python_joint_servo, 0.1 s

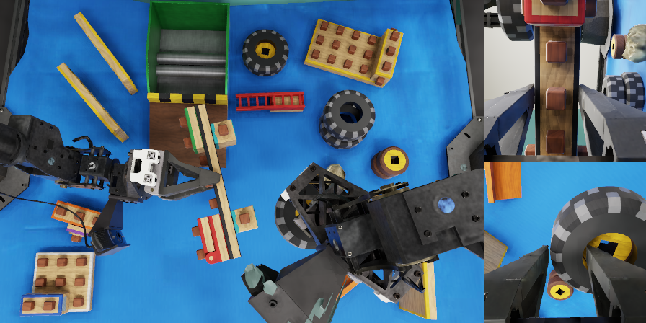R joints 18 5 -2 1 87 -26, -118 -106 213, 0 0 -100, 72 70 0, 25. L joints -7 14 59 -2 -74 92, -46 49 143, -9 -100 2, 2 -2 -100, 31. Camera -134 11 681, 21 -2 -98, 1 -100 2
right.servo_j([0.318, 0.096, -0.029, 0.009, 1.511, -0.459])
right.gripper.move(0.025)
left.servo_j([-0.125, 0.241, 1.031, -0.036, -1.293, 1.598])
left.gripper.move(0.031)

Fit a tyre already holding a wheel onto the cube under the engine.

right.servo_j([0.250, 0.143, -0.149, 0.002, 1.562, -0.464])
right.gripper.move(0.012)
left.servo_j([-0.120, 0.224, 1.031, -0.030, -1.296, 1.581])
left.gripper.move(0.017)
